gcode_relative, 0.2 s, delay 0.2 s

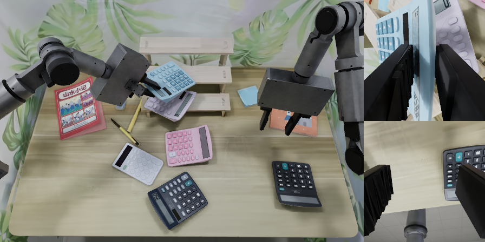R 417 -180 170, -24 5 -97, -23 -97 0, 58. L 545 153 164, 23 -59 -78, -52 61 -61, 19. Camera 118 81 779, 46 -2 -89, -2 -100 1

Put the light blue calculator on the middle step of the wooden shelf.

T1 G91 G1 X0.0 Y0.0 Z0.0 A0.0 B0.0 C0.0 S58.0
T2 G91 G1 X21.0 Y-1.0 Z-6.4 A0.1 B0.0 C0.3 S0.0
